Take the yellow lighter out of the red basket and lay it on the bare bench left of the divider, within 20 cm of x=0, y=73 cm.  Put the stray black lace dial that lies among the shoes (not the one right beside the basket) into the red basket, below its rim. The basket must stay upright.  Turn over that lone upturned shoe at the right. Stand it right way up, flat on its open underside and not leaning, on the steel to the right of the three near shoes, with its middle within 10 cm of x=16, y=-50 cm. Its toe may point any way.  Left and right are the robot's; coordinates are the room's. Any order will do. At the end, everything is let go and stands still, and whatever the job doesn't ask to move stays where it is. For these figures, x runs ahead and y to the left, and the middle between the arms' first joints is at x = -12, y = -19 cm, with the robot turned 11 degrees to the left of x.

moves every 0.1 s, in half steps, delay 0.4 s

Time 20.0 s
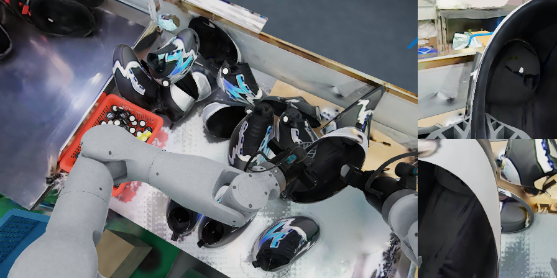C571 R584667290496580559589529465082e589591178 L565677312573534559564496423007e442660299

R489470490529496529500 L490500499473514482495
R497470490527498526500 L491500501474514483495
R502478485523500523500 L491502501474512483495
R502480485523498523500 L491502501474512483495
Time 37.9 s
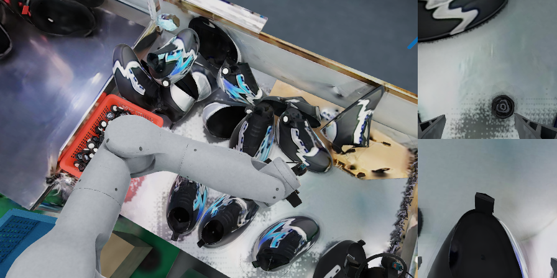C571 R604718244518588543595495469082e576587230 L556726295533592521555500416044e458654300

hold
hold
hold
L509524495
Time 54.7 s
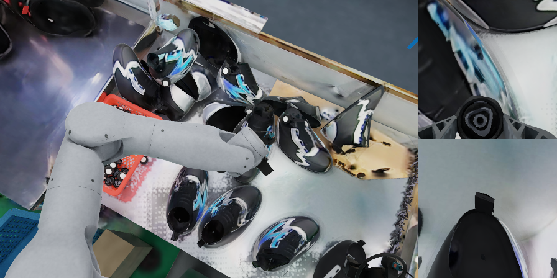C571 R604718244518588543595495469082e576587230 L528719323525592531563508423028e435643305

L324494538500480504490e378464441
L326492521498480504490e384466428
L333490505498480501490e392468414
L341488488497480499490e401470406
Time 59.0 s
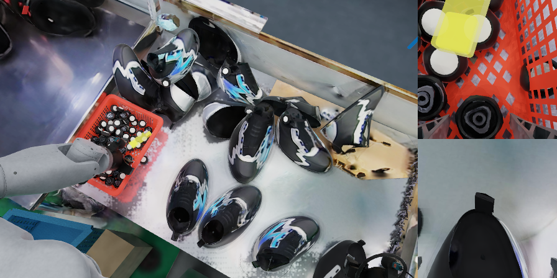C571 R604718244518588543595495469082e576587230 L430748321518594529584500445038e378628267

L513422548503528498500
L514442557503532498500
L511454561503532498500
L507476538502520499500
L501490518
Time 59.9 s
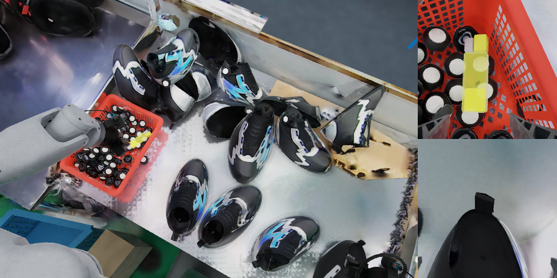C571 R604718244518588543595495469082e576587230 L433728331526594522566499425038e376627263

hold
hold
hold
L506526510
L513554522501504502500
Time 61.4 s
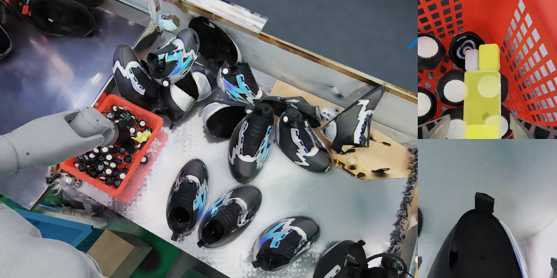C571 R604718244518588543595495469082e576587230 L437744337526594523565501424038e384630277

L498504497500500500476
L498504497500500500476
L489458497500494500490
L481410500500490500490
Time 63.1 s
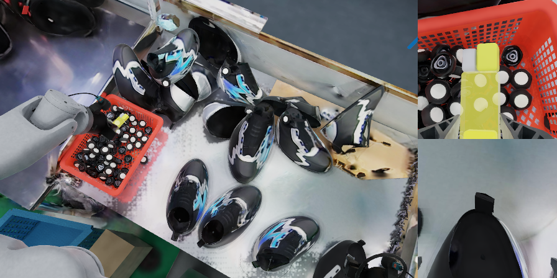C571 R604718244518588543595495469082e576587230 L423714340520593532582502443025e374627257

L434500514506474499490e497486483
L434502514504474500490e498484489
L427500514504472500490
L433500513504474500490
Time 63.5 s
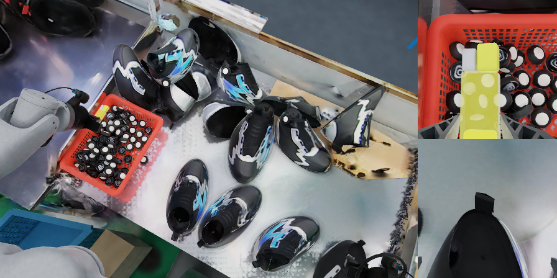C571 R604718244518588543595495469082e576587230 L410712344514591539592503460025e373627251

L433500513504474500490
L430500516506472499490
L434500514504474500490
L436502513504474500490
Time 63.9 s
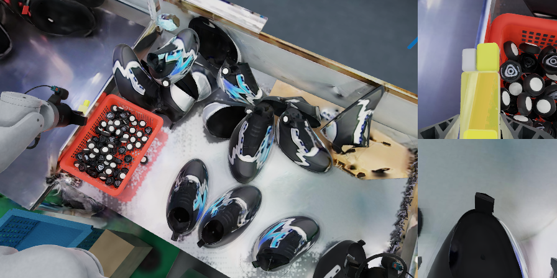C571 R604718244518588543595495469082e576587230 L396712347507590543597504478025e372626249

L430500516506472499490
L436500513504476500490
L434504514504476500490e501494509
L430508516504472500490e502494515
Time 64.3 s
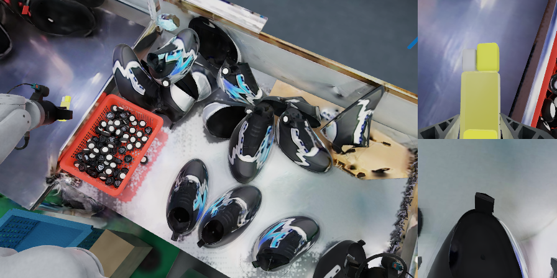C571 R604718244518588543595495469082e576587230 L384712350499588547600503496025e372627248

L433508513503474501490
L440522513504478500490
L441536515504480500490
L440544513502480499490
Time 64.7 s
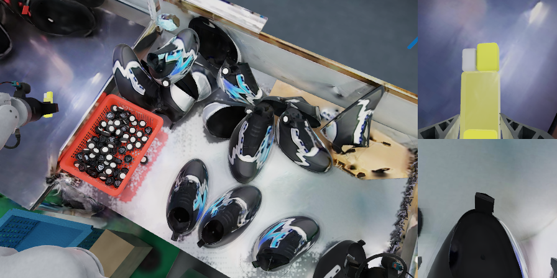C571 R604718244518588543595495469082e576587230 L370713353491587549599502515025e372627249

L461528509500488500490
L471538506501492502490
L471554510502492499490
L467562504498494501490
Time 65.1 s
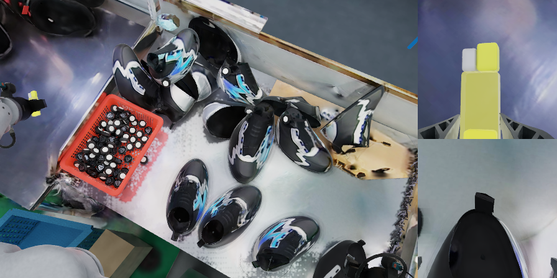C571 R604718244518588543595495469082e576587230 L358718356484585549595500531025e373627254

L470562504499496503490
L474568504499496503490
L481548500
L483542499
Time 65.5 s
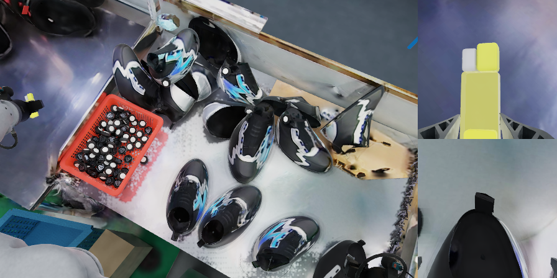C571 R604718244518588543595495469082e576587230 L353727358482585549593499536025e376628262

L481546504500498500490
L479548501
L483538499
L486526497
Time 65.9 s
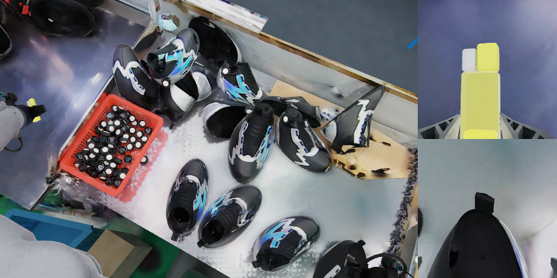C571 R604718244518588543595495469082e576587230 L349737359481585550593499538025e381630273

L492518498499500503490
L493510497499498503518
L497506495498500501519
L500504496498500501516
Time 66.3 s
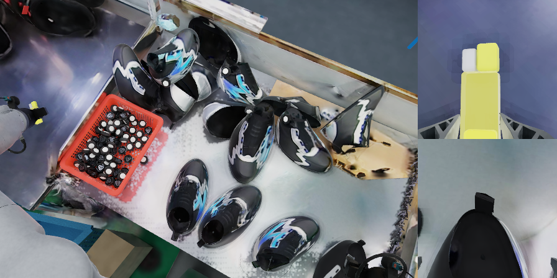C571 R604718244518588543595495469082e576587230 L347744360480585549592499539025e386634280

hold
hold
hold
hold
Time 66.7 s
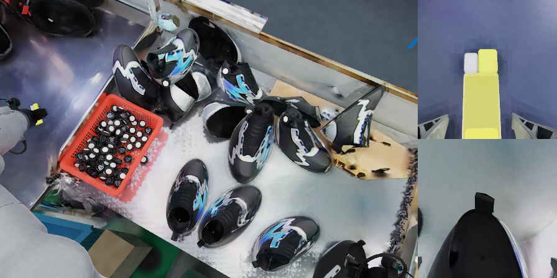C571 R604718244518588543595495469082e576587230 L346746360479585549592500539042e387635281

L504452495
L508404493
L511374503506496494500
L518374506508496493500
L511420507509496495500
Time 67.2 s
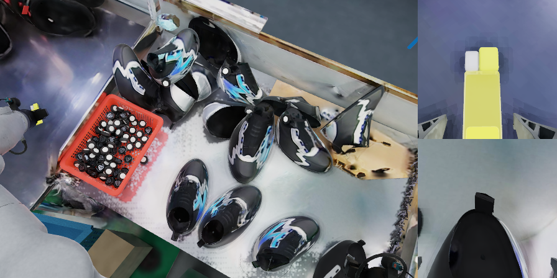C571 R604718244518588543595495469082e576587230 L346745359479585548592502538042e386634279

L504470507507498496500
hold
hold
hold
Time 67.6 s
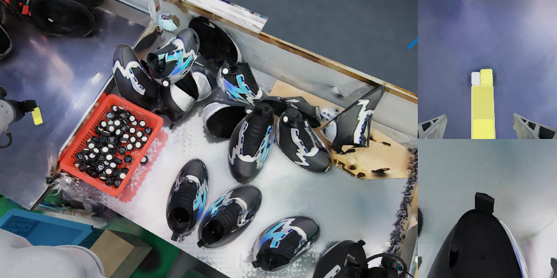C571 R604718244518588543595495469082e576587230 L348722358479585549592501539042e376629262

hold
hold
hold
hold
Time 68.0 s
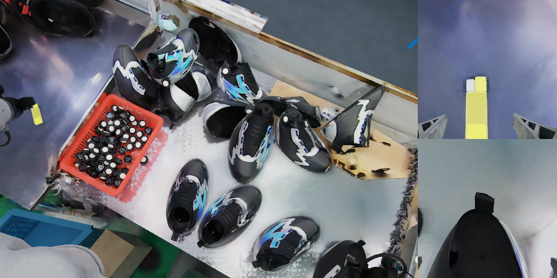C571 R604718244518588543595495469082e576587230 L348722358479585549592500539042e375629260

hold
hold
hold
hold
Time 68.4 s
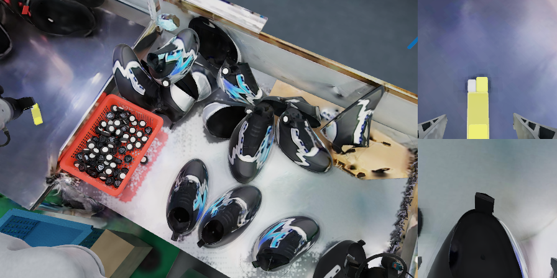C571 R604718244518588543595495469082e576587230 L348722358479585549592500539042e375629259

hold
hold
hold
hold
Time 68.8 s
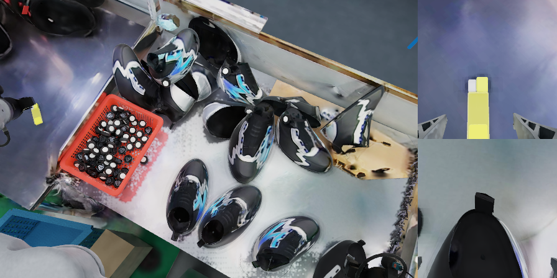C571 R604718244518588543595495469082e576587230 L348722358479585549592500539042e375629259

hold
hold
hold
hold
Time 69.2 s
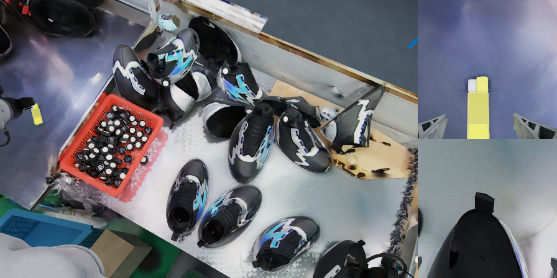C571 R604718244518588543595495469082e576587230 L348722358479585549592500539042e375629259

done
